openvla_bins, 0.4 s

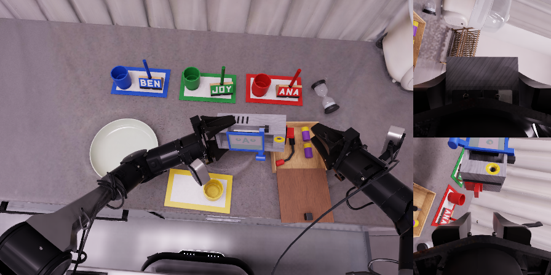R 234 -5 555, -48 -62 62, -29 -56 -78, 34. L 57 -15 611, 93 -37 6, -18 -58 -80, 70. Camera 762, 1 -35 -94

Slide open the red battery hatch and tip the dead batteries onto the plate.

124 127 133 125 121 127 101 129 128 128 131 128 130 86
